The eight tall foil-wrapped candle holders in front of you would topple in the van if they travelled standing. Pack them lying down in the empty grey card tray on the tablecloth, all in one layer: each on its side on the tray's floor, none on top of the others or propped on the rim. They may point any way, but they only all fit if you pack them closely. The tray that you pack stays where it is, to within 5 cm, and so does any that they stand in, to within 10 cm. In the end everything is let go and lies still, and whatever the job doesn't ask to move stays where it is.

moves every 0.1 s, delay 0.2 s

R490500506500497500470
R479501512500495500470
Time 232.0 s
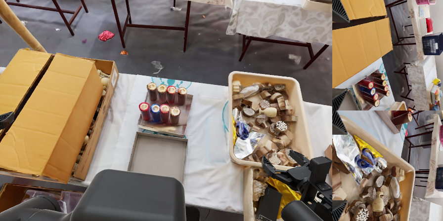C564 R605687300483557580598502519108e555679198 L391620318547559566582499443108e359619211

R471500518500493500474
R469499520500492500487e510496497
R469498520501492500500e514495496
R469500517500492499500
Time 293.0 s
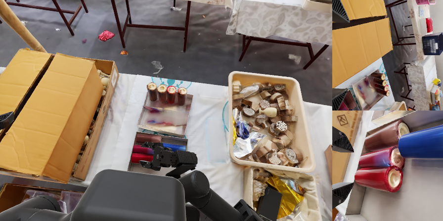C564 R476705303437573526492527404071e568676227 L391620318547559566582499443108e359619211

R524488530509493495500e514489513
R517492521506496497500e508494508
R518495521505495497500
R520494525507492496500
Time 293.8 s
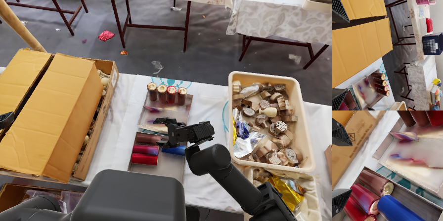C564 R490697323439574529515546413078e578667239 L391620318547559566582499443108e359619211

R527494533509493495500
R517495522506496497500
R517497521505495497500
R519497525508492496500
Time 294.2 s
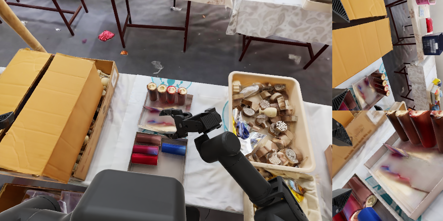C564 R498695332440574530526553420078e582663243 L391620318547559566582499443108e359619211

R526496531509493495500e503490514
R525496530509492494500e501490516
R524497532510491494500
R519497527508492496500
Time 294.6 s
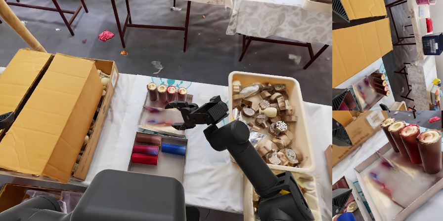C564 R505695341440574530540560431078e583658249 L391620318547559566582499443108e359619211

R519498526509491495500
R521498528512489494500
R516498520507494496500
R514499518507493496500
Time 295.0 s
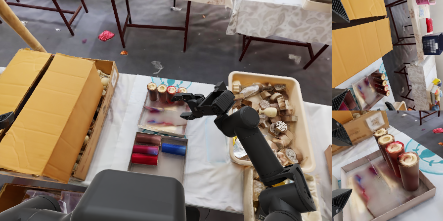C564 R514694352441574532554566448078e584653256 L391620318547559566582499443108e359619211

R513500520511488494500
R518499523512488493500
R516498521513487493500
R513499518513487493500
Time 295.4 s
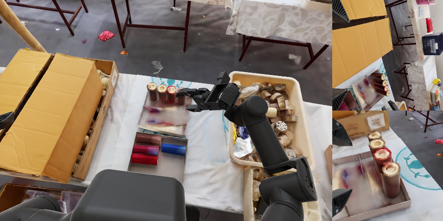C564 R519694360442574534566567466078e583647263 L391620318547559566582499443108e359619211

R511499516512487493500
R509498512512487493500
R508497511512487493500
R506499509513487493500
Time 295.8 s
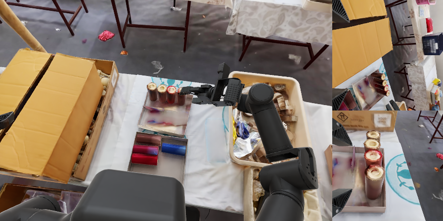C564 R524695366442573536577564494078e581640269 L391620318547559566582499443108e359619211

R506499508513487493500
R505499505512487493500
R504499505512487493500
R503499504513486493500
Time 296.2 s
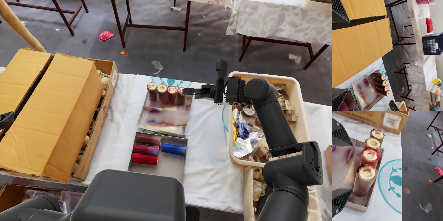C564 R526696369442572539581555520078e583636270 L391620318547559566582499443108e359619211

R503500503513486493500
R503501502513487493500e506501494
R503501502512487493500e506502494
R501502501512486493500
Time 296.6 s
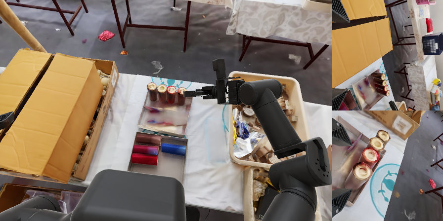C564 R528695371442570541580539546078e585634269 L391620318547559566582499443108e359619211

R502503501512486493500
R501502500512486493500
R502502501512487493500
R502502501512486493500
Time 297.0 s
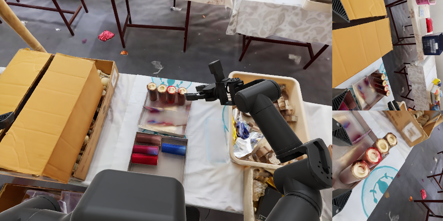C564 R529696372440568542571521567078e588634267 L391620318547559566582499443108e359619211

R502503500513486493500
R502504499509490495500
R501506497505493496500
R501504499503497498500
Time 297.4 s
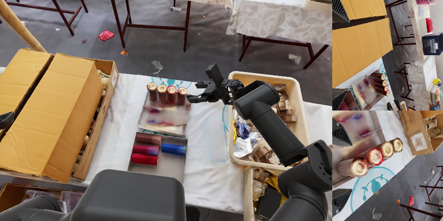C564 R529696373439566542558502581078e589634265 L391620318547559566582499443108e359619211

R501502499
R502502499
hold
hold
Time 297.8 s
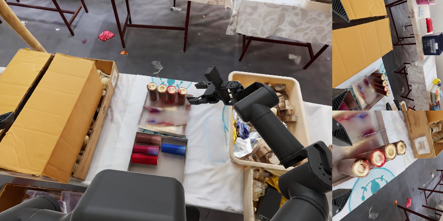C564 R529697373439566543556499583078e589635264 L391620318547559566582499443108e359619211

R497508501
R492515503
R486524506
R484528509
R484529508
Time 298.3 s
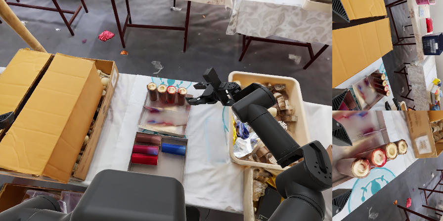C564 R527702375439566543556499583078e586637266 L391620318547559566582499443108e359619211

R485527508
R489521507
R491516505
R495510502499499500460
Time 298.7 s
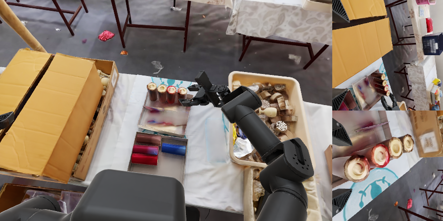C564 R521712379439566543556499583078e579641270 L391620318547559566582499443108e359619211

R496506500499499500460
R499502501500500500460
R499500500500500500475
R501497499500500500485
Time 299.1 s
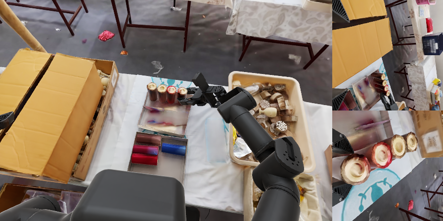C564 R519715379438567542556500583043e576642272 L391620318547559566582499443108e359619211

R502494497500500500485
R504489496500500500485
R504484496
R501472497e513496492
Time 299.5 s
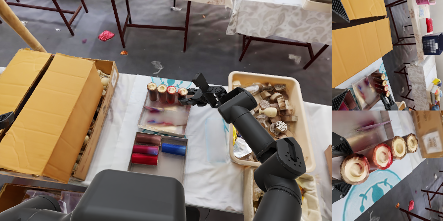C564 R520714377439567541556500583043e578642271 L391620318547559566582499443108e359619211

R498463496e514494492
R495473498
R498489500
R500497501
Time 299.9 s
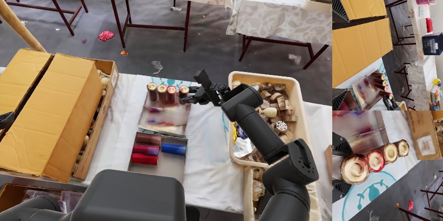C564 R520704376438567542556500583043e582640268 L391620318547559566582499443108e359619211

R500497501
R500497501
R500497501
R499497501
R500498501
hold
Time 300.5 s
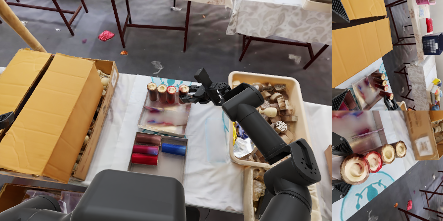C564 R520704376438567542556500583043e583640268 L391620318547559566582499443108e359619211

hold
R493484486497503501490
R486468471494506502490
R481469468494506503490
R483480469494507503490
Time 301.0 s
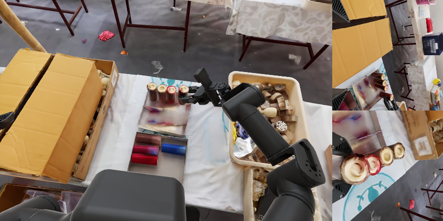C564 R518698370440568542560505579043e586639266 L391620318547559566582499443108e359619211

R485489467492508503490
R490494479495504502490e500511493
R489496480495504503490e497514493
R485498471492508504490
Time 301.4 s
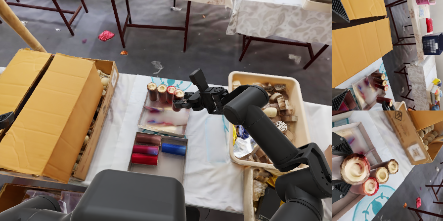C564 R513691359442570542568513573043e589640261 L391620318547559566582499443108e359619211

R481497466492508504490
R488498479495504502490
R488501479495504503490
R486501472493507503490
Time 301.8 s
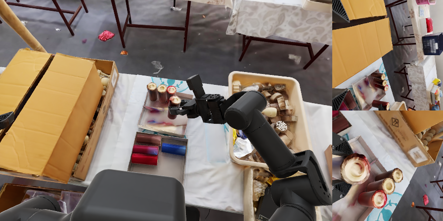C564 R507690348443571540574523564043e588645258 L391620318547559566582499443108e359619211

R482503465491507504490
R488502479495505503490
R489504479495505502490
R485504471492507503490
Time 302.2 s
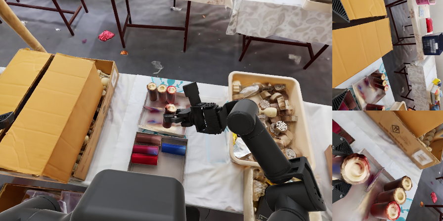C564 R502690338444573539578531553043e587651255 L391620318547559566582499443108e359619211

R481505465491507504490
R489505479495504503490
R489507478494505502490
R487507471492508503490
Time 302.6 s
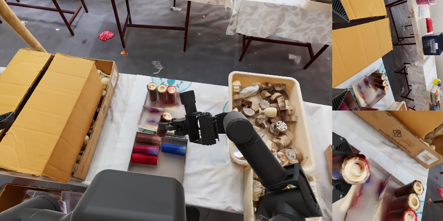C564 R497690328444574538581539543043e586655250 L391620318547559566582499443108e359619211

R482509464491507504490
R484511465490508504490e492519479
R482510464489509504490e489521477
R484508471491507504490
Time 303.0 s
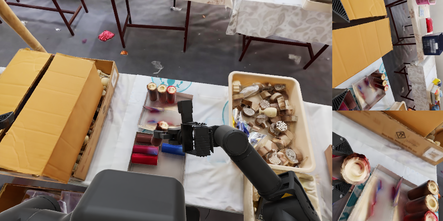C564 R493693317447576537585546526043e585660244 L391620318547559566582499443108e359619211

R484508471490508505490
R484510467488512505490
R486507475492506504490
R487508478491506504490
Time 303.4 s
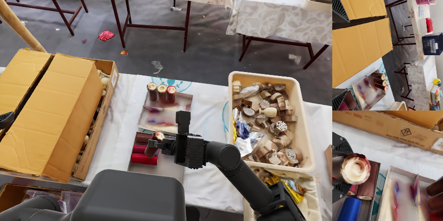C564 R487695306448578534584554506043e581666236 L391620318547559566582499443108e359619211

R488509477489511504490
R485510472487512506490
R486510474486512506490e492508480
R489509479486512506490e494506484
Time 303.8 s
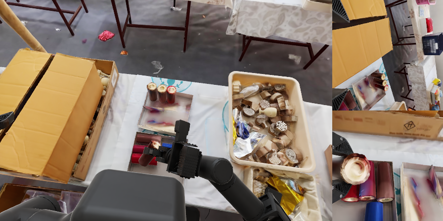C564 R483698298447580530580558486043e577671228 L391620318547559566582499443108e359619211

R490508480487512505490
R491507483487512505490
R490506485487512506490e492505488
R493505488487513506490e495503491
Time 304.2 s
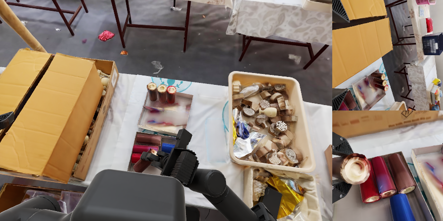C564 R480701292447581525571558460043e573674221 L391620318547559566582499443108e359619211

R494505488487512506490
R494505489487512506490
R494504492487512505490
R495502493487513505490e493503497
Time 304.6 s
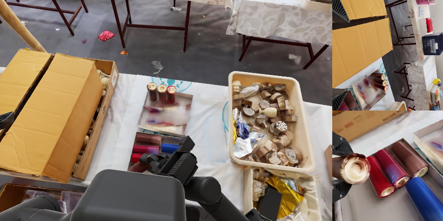C564 R479704288445581520556554437043e570676217 L391620318547559566582499443108e359619211

R495502495487513506490e497501500
R496502494488512505490
R496502495488512505490
R495502495487513506490e494502498
